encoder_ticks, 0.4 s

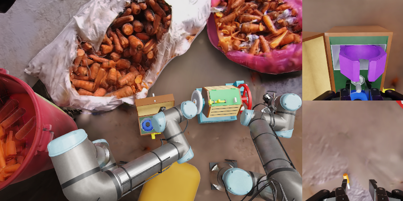R joints -102 -90 -134 -34 79 46, 385 -568 87, 16 -24 -96, 86 51 2, 43. L joints 25 -88 121 -101 -83 -164, 296 59 99, -5 38 -92, -99 -14 -1, 30. Camera 136 112 1256, 24 -1 -97, -2 -100 1
887,1024,522,1660,2943,2575,43,2335,1051,3420,897,1103,179,30

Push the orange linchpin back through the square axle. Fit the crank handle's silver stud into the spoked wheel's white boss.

901,968,336,2114,2839,2400,43,2335,1051,3420,897,1103,179,30
